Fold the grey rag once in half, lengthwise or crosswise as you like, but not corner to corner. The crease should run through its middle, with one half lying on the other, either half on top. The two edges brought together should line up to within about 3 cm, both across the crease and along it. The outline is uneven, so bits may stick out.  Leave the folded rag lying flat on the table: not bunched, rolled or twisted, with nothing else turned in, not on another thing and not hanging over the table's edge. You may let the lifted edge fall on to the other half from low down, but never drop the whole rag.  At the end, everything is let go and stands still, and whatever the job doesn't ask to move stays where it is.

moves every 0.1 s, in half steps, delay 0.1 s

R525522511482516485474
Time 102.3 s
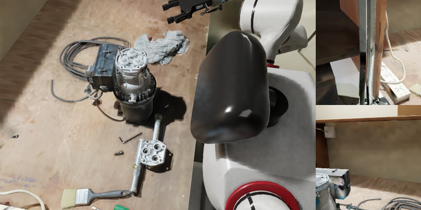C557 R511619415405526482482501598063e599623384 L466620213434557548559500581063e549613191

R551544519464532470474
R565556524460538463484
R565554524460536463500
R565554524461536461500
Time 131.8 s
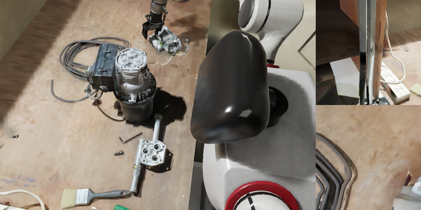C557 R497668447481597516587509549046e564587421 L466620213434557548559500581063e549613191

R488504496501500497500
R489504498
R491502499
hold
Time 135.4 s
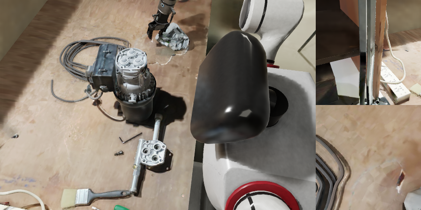C557 R502669448474596514586517548046e573587420 L466620213434557548559500581063e549613191

hold
hold
hold
hold
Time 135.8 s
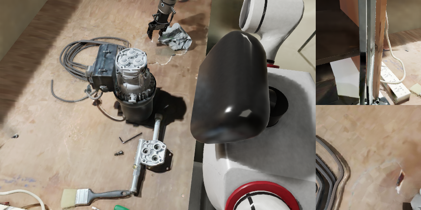C557 R502669448474596514586517548046e573587420 L466620213434557548559500581063e549613191

hold
hold
hold
hold
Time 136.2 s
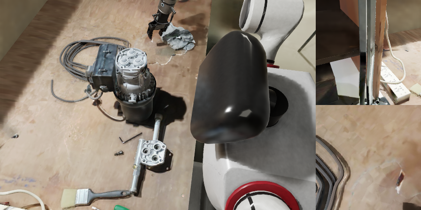C557 R502669448474596514586517548046e574587420 L466620213434557548559500581063e549613191

hold
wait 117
R539474491502500493500
R576446482503500484500
R597436481503500478500
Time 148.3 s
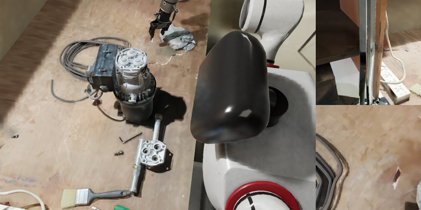C557 R506666447476596514586514548046e576584419 L466620213434557548559500581063e549613191

R597436481503500478500
R599436481503500478500
R599436481503500478500
R599436481503500478500
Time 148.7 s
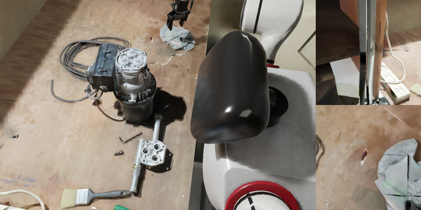C557 R525652442490598516587501549046e584570416 L466620213434557548559500581063e549613191

R599438481503500478500
R564466489501502485500
R526492495500502494500
hold
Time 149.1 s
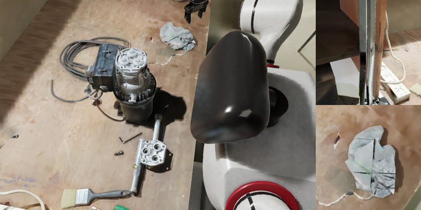C557 R540642440502598518587490549046e589561412 L466620213434557548559500581063e549613191

hold
hold
hold
hold
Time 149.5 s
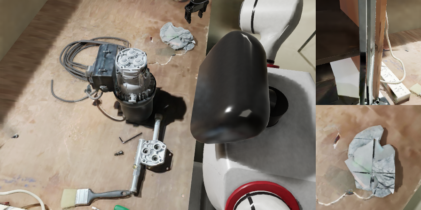C557 R540642440502598518587490549046e589561412 L466620213434557548559500581063e549613191

hold
hold
hold
hold
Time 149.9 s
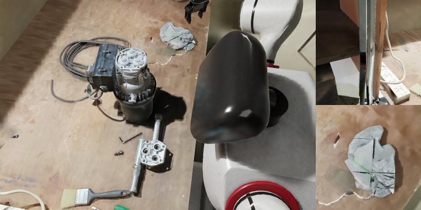C557 R540642440502598518587490549046e589561412 L466620213434557548559500581063e549613191

hold
hold
hold
hold
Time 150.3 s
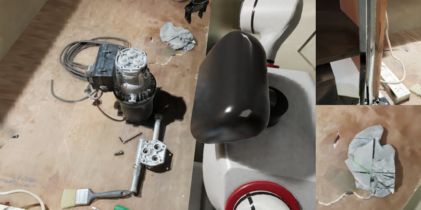C557 R540642440502598518587490549046e589561412 L466620213434557548559500581063e549613191

hold
hold
hold
hold
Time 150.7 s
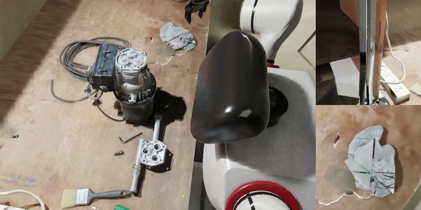C557 R540642440502598518587490549046e589561412 L466620213434557548559500581063e549613191

done
